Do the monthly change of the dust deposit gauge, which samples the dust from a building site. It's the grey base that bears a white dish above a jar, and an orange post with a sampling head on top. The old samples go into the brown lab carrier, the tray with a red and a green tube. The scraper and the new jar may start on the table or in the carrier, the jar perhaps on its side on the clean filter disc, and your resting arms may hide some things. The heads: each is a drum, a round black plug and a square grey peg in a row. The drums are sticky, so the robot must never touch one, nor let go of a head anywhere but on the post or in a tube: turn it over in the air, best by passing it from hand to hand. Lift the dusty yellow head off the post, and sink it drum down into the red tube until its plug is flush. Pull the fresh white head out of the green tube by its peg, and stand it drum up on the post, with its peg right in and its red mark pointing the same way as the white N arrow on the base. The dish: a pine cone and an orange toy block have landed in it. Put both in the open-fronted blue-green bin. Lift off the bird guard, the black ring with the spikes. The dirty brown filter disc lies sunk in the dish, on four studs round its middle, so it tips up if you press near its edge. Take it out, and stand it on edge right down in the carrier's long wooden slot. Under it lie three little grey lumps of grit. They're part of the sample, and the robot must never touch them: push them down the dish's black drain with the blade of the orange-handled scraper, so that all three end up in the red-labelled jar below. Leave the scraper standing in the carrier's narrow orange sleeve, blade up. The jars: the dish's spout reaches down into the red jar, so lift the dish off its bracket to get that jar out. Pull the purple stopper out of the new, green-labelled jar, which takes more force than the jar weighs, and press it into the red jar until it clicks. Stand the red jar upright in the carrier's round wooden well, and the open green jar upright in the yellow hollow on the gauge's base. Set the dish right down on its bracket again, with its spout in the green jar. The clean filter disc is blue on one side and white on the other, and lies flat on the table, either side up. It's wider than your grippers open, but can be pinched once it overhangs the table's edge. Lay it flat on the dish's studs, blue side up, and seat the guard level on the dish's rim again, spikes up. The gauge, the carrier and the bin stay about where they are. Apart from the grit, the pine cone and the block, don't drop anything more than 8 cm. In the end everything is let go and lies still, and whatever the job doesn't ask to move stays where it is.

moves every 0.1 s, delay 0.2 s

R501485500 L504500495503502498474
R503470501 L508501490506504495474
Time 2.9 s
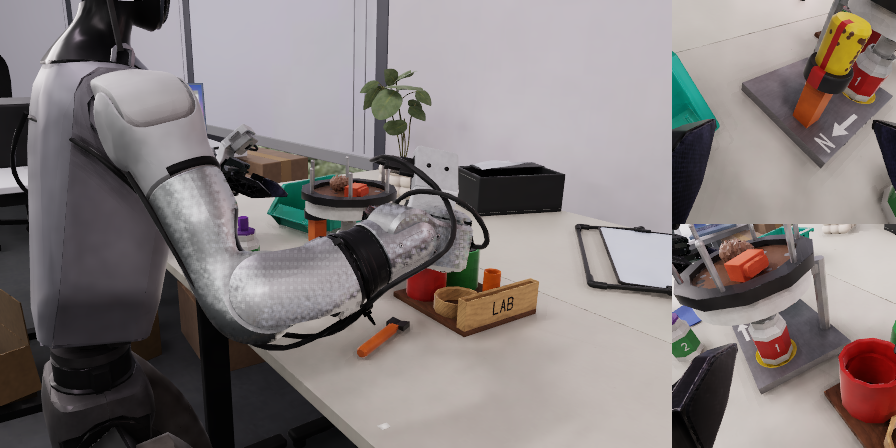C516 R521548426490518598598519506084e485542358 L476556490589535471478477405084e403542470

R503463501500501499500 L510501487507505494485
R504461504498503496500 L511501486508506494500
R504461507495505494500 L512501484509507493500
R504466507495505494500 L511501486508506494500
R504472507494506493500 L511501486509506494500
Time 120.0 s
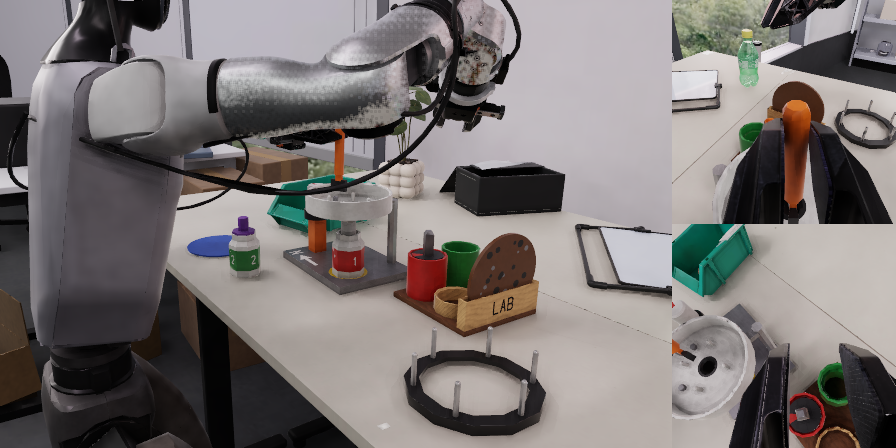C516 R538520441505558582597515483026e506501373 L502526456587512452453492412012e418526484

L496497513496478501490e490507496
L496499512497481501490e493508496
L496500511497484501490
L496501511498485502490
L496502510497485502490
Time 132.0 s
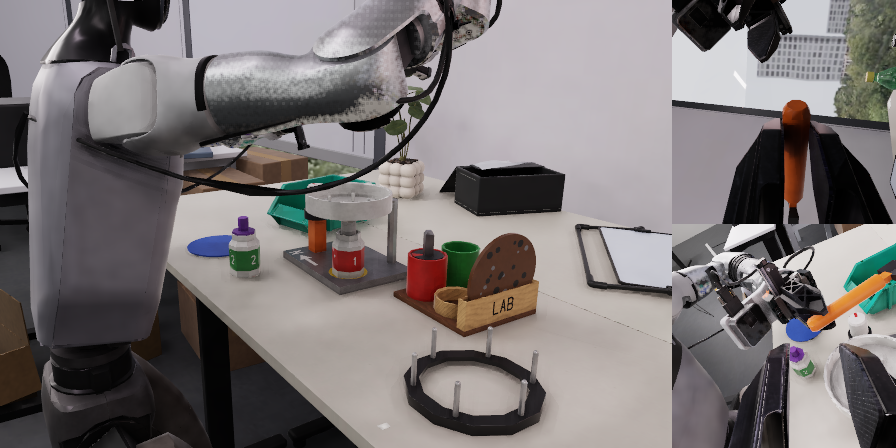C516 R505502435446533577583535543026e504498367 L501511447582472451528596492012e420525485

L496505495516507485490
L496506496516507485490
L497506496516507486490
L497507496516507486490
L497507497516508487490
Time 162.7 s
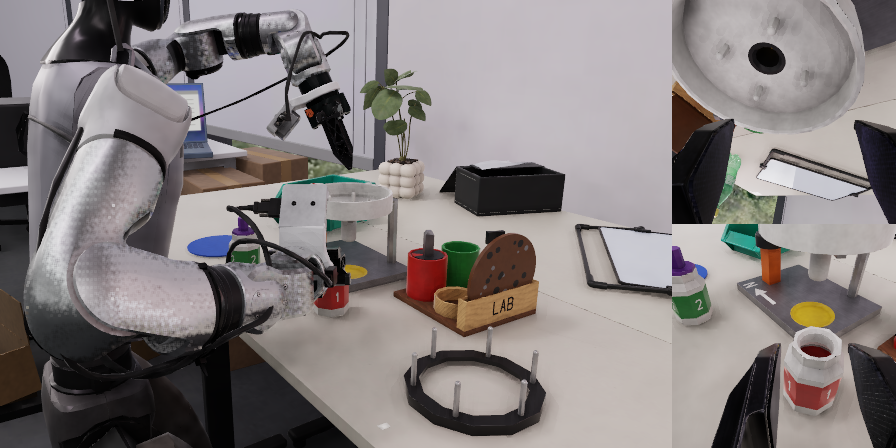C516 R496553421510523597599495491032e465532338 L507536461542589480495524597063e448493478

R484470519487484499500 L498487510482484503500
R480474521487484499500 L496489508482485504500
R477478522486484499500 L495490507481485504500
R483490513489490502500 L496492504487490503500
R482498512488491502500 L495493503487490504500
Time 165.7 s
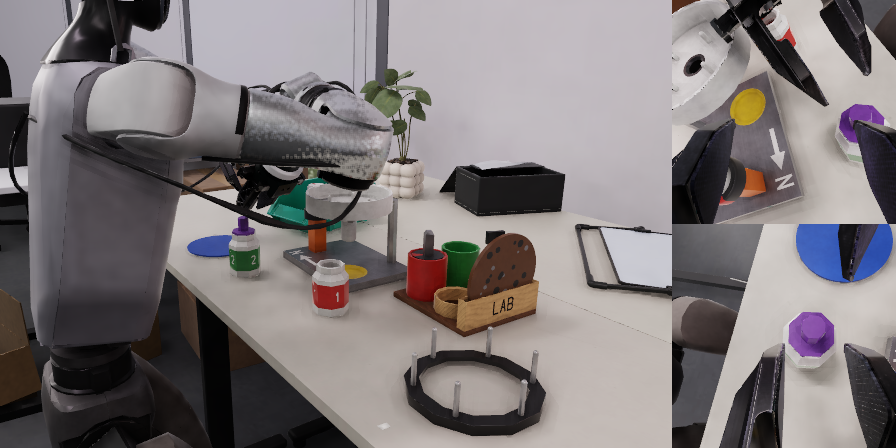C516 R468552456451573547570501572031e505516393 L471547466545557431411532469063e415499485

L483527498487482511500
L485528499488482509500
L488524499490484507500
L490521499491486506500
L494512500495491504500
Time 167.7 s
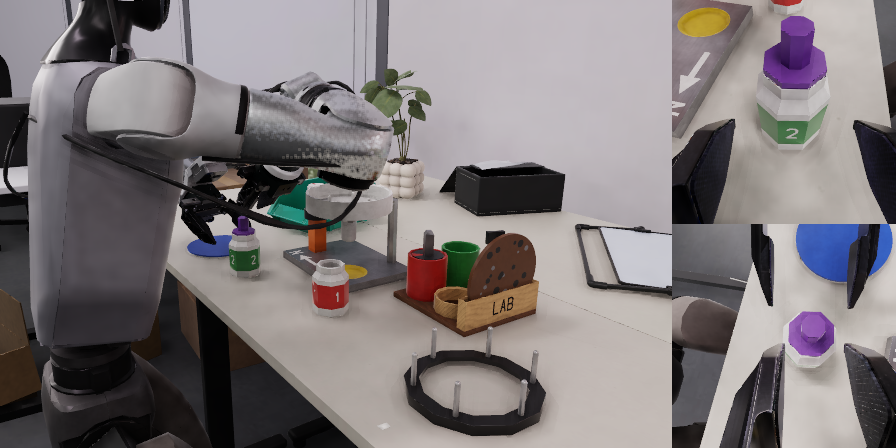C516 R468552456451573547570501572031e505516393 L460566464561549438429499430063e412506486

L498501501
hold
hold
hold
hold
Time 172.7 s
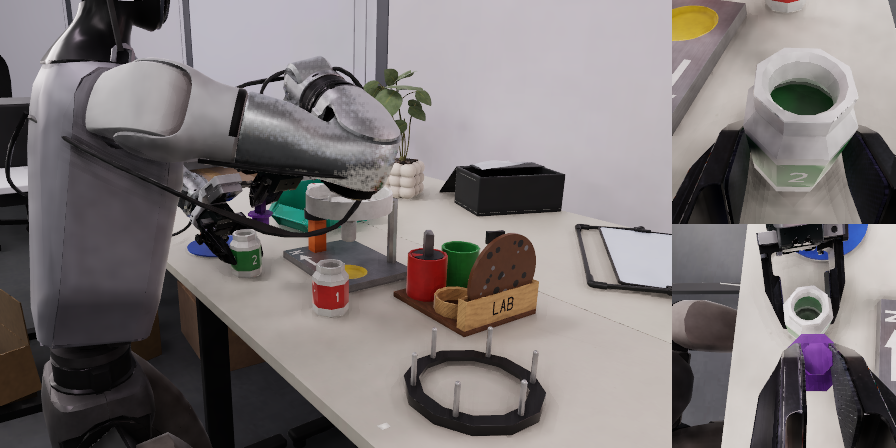C516 R474549447460574554582503557014e505517383 L466573457561547436428499431045e419512487

R522491472501508500490 L494492507
R524494472502507500490 L486485515
R524495475503507499490 L482481519
R526497477504505498490 L489483512499501499500
R526500477503504498490 L494486508
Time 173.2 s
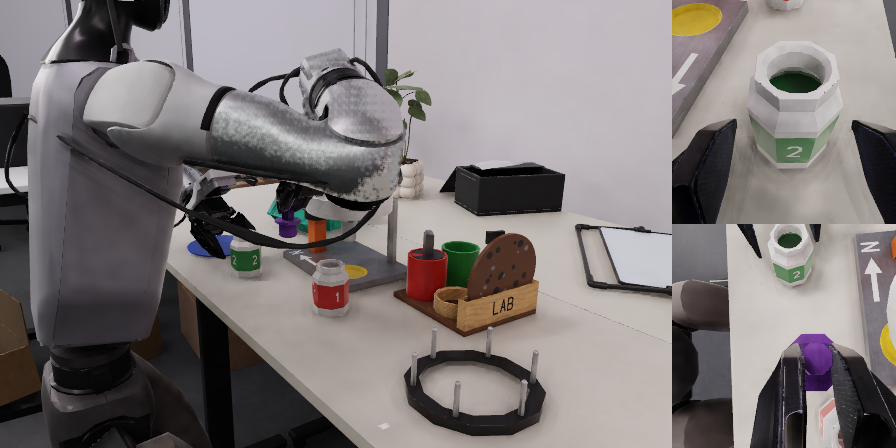C516 R486548433468575558590504544014e503514365 L462569462561548437428499431061e416509486

R528502477503503497490 L498488506500501499500
R528505478504502497490 L503485504502502498500
R529507478504501497490 L508481500504505497500
R528508478504500497490 L511480499505506497500
R519502488504499497490 L516476501507507497514
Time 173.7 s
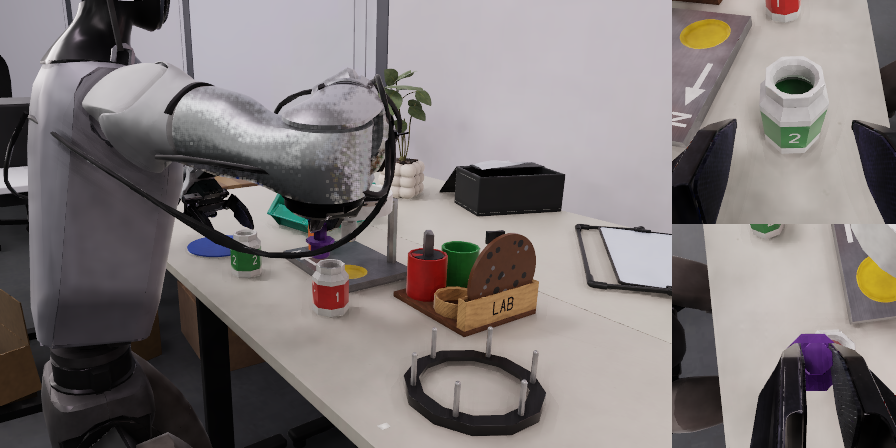C516 R496552421472574561592504538014e496512351 L462562464560548436426503433061e412505485

R511498496503499498490 L521472505509506496514
R504495501 L524469508510506496508
R502497501 L524469508511505496500
R502497501 L524470508511503496500
R502497501 L522472507510501496500
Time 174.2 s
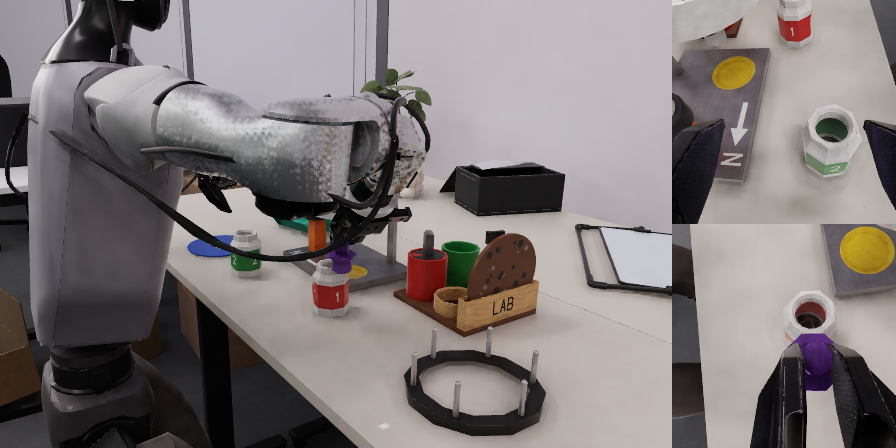C516 R501553418473573562592501539014e493511348 L470551467556553437420515442074e410500484

R502498500 L518477505508501497500
L514480502507501497500
L512482500507501497500
L510484499506501497500
L509487499505500498500
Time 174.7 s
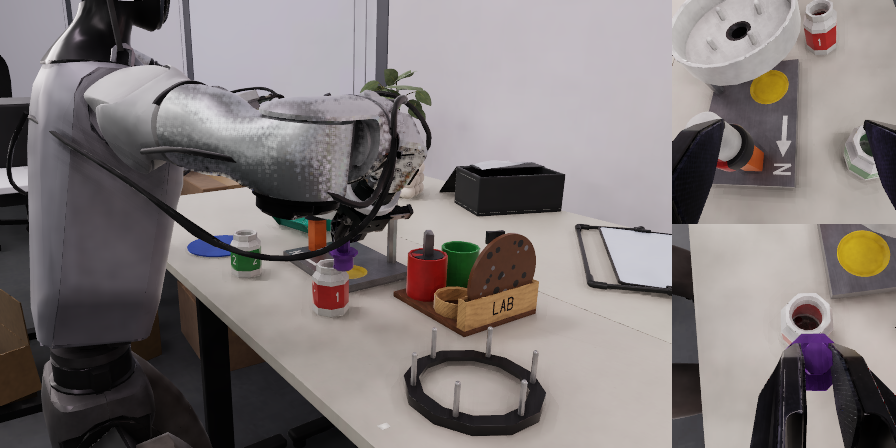C516 R501552418473573563592500539014e493511348 L476542469558558443420525445074e409498483

L508488499504500498500
L507488499505500498500
L507488500505500497500
L507488500505501497500
L507490499503501497500
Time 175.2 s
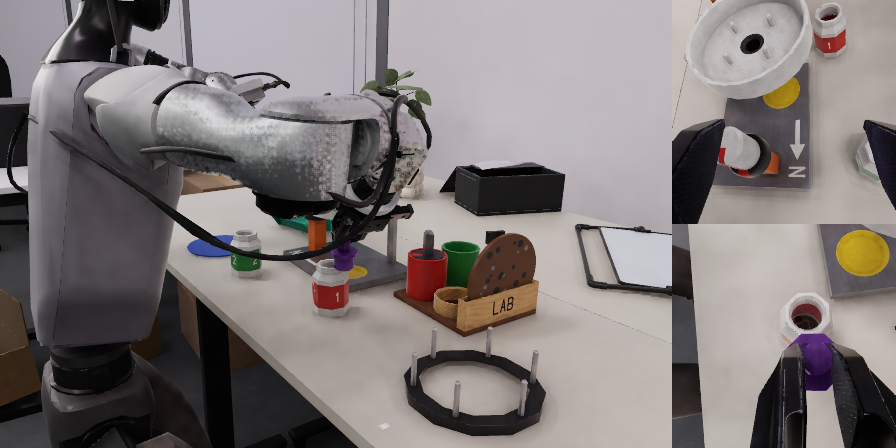C516 R501552418473573563592500539014e493511348 L478538468558561446420529447074e409497483

L506492499502501498500
L504495499
L504495499
L504495499
L504495499
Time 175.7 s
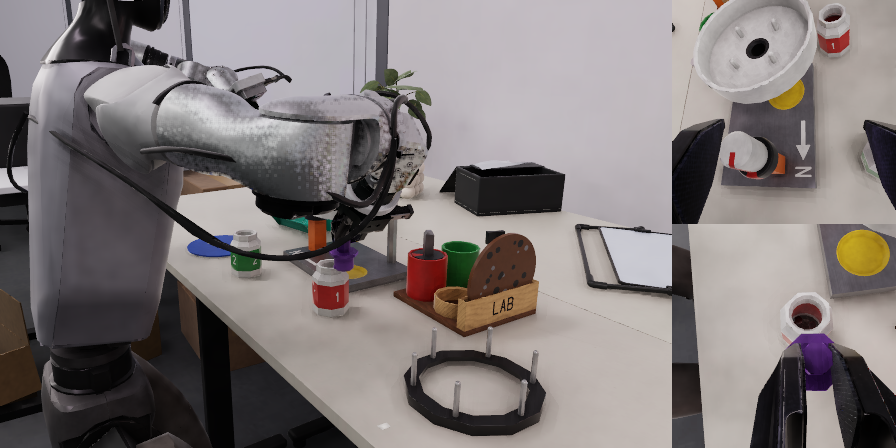C516 R501552418473573563592500539014e493511348 L479537468558562447420530447074e409497483

L503495500
L502497500
hold
hold
hold
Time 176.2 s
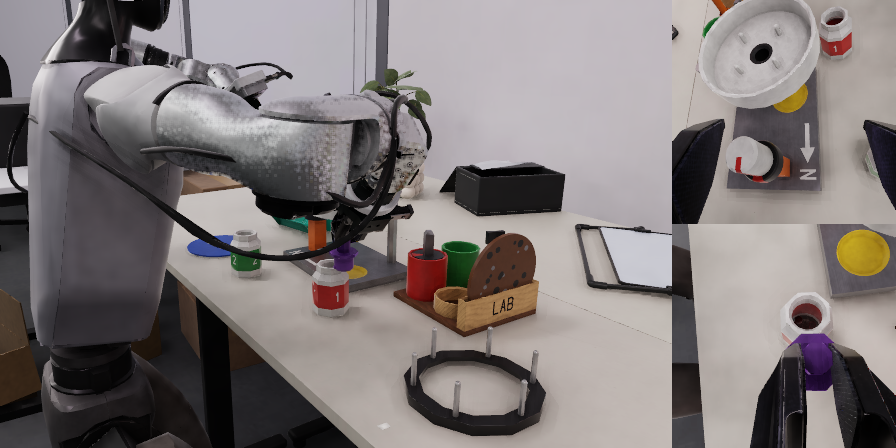C516 R501552418473573563592500539014e494511348 L480536468559561447420532449074e409497483

R498500503
R497501506
R497501506
R496502506
R496502507
R496502507
R495503506
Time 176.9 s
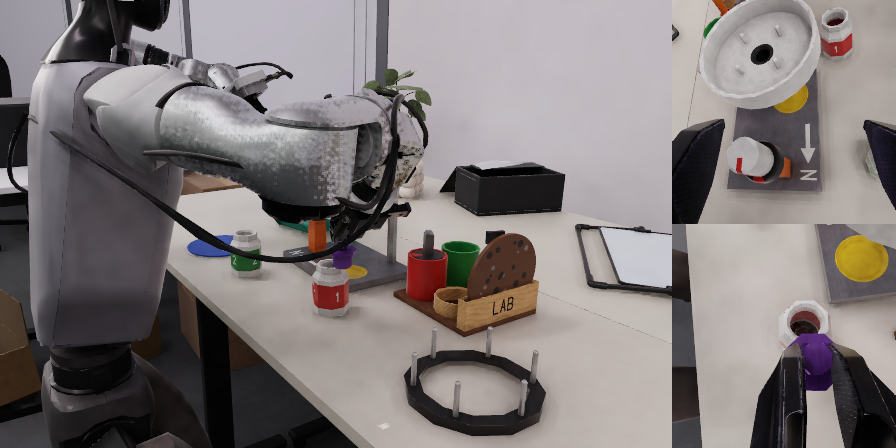C516 R501552421474573563592500539014e495512349 L480536468559561447420532448074e409497483

R495503506
R495502507
R495502507
R494502507
R494502507
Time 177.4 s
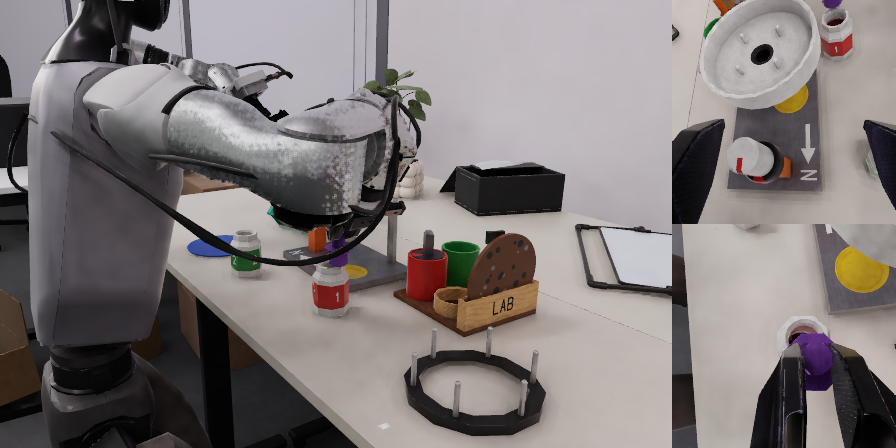C516 R500553423474573563592499539014e496514352 L480536468559561447420532448074e409497483

R494502507
R494502507
R495502506
R496505504
R497507502
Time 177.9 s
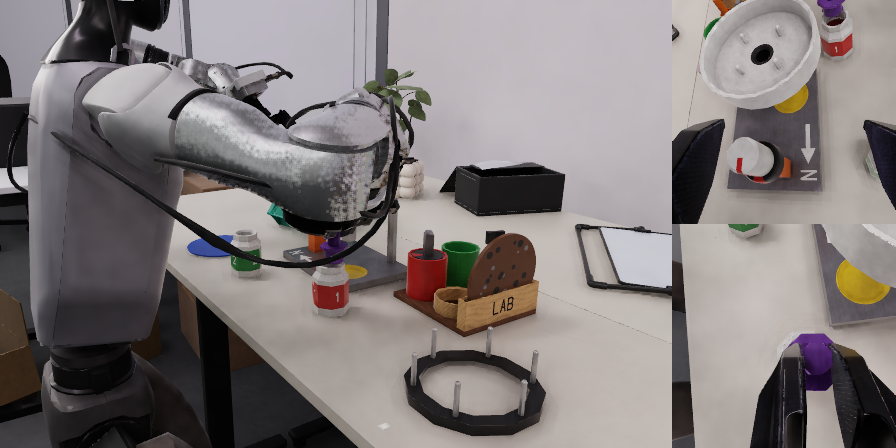C516 R498553426474573563592500539014e498516354 L480536468559561447420532448074e409497483

R498507501
R499508501
R499508501
R499508501
R499510499
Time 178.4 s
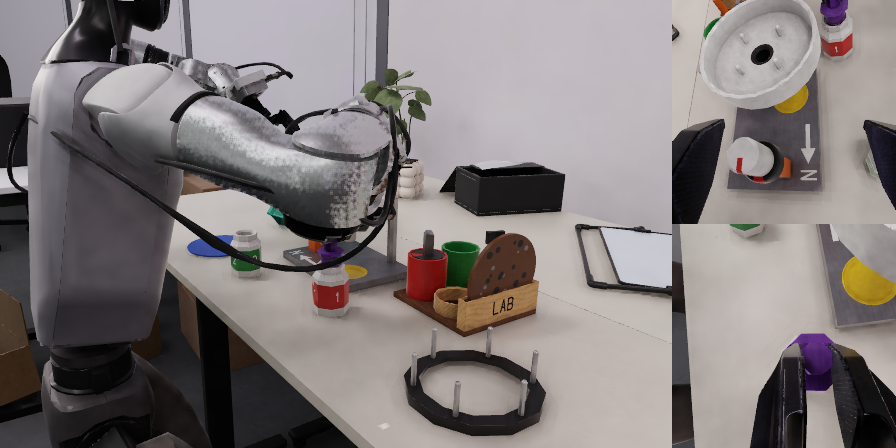C516 R497555427473573563592500539014e498517354 L480536468559561447420532448074e409497483

R500512498498500501490
R500510499
R500510498497500500490
R500510498497500499490
R499509498497500499490
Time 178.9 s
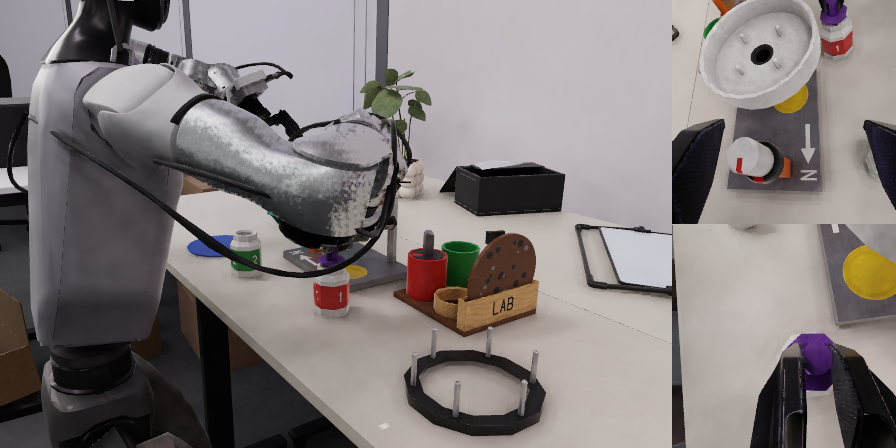C516 R498559427473573562592501538014e498518354 L480536468559561447420532448074e409497483

R499509497497500499490
R499508497497500500490
R499508497497500500490
R499508496497501500490
R499508496497501501490
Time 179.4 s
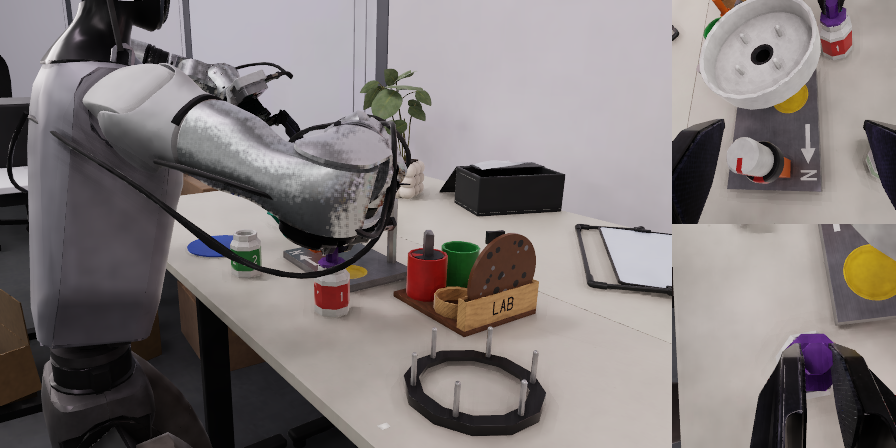C516 R498559427473574562592500540015e498519355 L480536468559561447420532448074e409497483

R499508496496501501490
R499508496496501501490
R499508496497501501490
R499508496497501501490
R499508496497501501490
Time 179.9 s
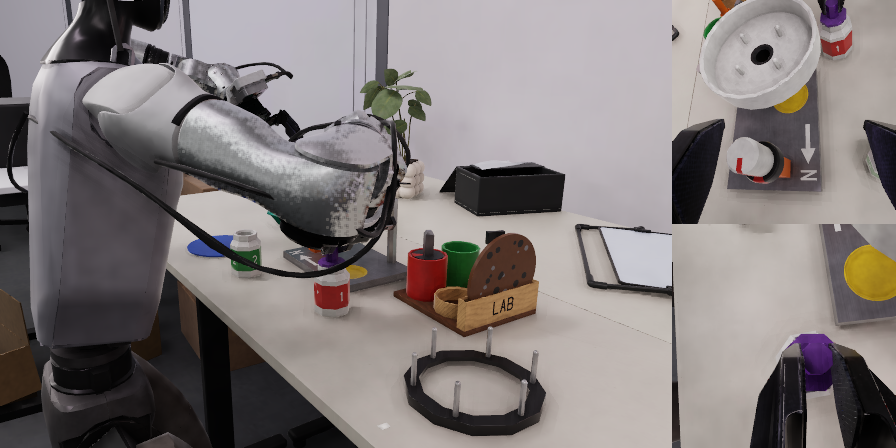C516 R498559427473574562592499540015e498519355 L480536468559561447420532448074e409497483

R499508496497501501490
R498508496497501501490
R499498496497502501490 L507496496505506498500
R500488496497502501490 L514491491510511496500
R506482494500508500490 L519489490514516495500
R509478495505512499490 L518488493515516494500
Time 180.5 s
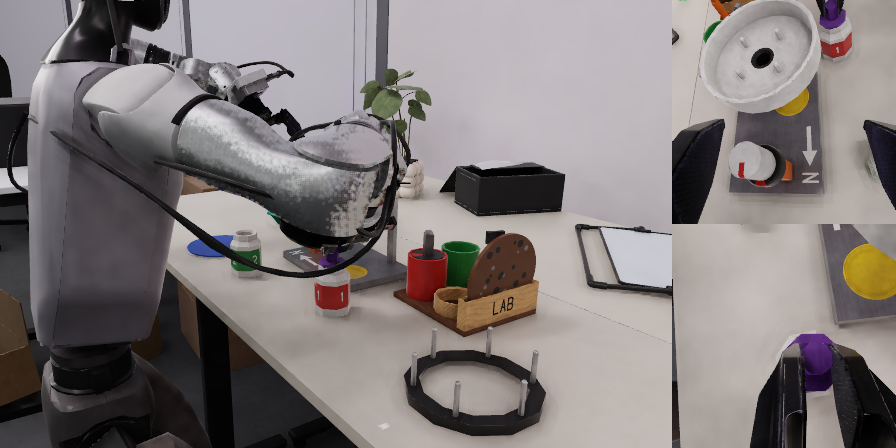C516 R499558426475576560593500538015e497517354 L482534466557562446418535455074e412496483

R515479494506518499490 L518488496515515494500
R518478494506520499490 L517487497515515493500
R521477494505521500490 L516489499515515492500
R522478493504521500490 L515489500515515491500
R524481494502521501490 L513489502516515491500
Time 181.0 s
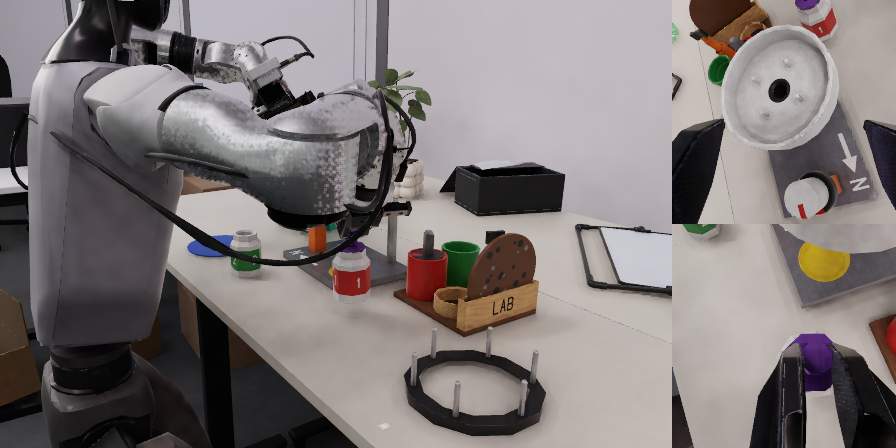C516 R506550422493572569599497513015e494512349 L490530462549569446414549485074e421494485

R526485493500522502490 L512489503516514490500
R529490494498523503490 L509492505516513490500
R530494494497523504490 L507493506516513489500
R532501497496523504490 L505495505517513489500
R532508498495523505490 L503497505518513489500
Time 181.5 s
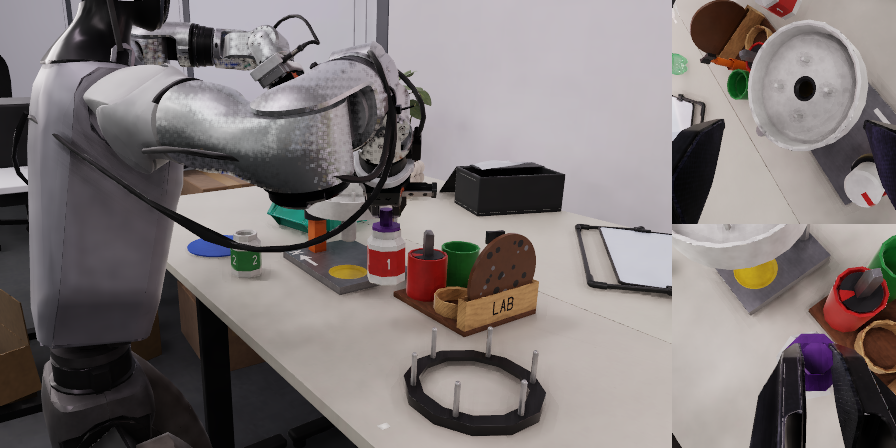C516 R518543420515572568598498480015e494509349 L495526462547573451421560514074e428493485

R532512501497521504490 L500499504517511489500
R530513501498519502490 L498501503515509490500
R525512502499516501490 L497502501513507492500
R520508504500512500490 L497502500511506493500
R516506505501509500490 L497502500509504495500
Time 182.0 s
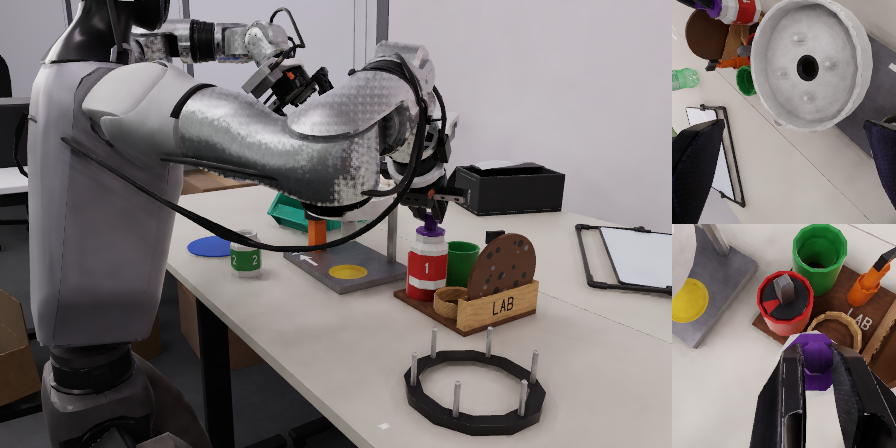C516 R532547420531575558588500452015e499513355 L495527463550576459434564540074e428493485

R513504506501507499490 L498502501507503496500
R511502505501506499490e504511510 L499501501506503496500e496504501
R510501505501505499490e503510509 L499500501505502496500
R509500504501504499490 L499499501504502497500
R511499501500505497490 L499499501505501497500
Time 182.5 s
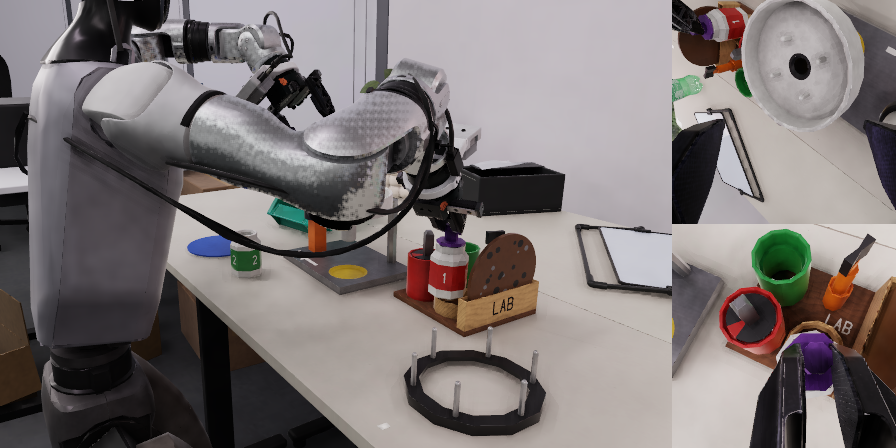C516 R536550422536575556582503443015e501516359 L494528462552577463441564549074e426493485

R509499504501504498490 L499501501504501497500
R508498505501503498490 L499501501504501498500
R505498504 L500500502
R502498503 L500500503
R501497503 L500499503
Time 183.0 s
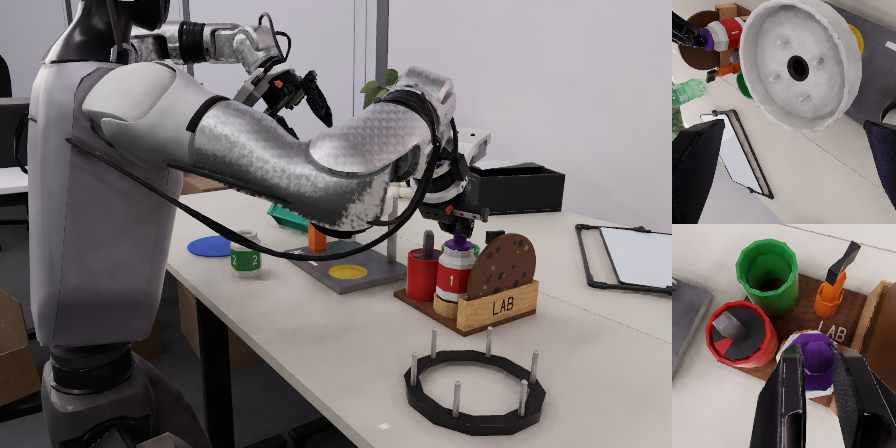C516 R540551422540575553578502438015e501519361 L493528462553577465444563553074e425494485

R500497503 L500499503
R500497503 L500499502
R500498502 L501499502
R500498502
hold
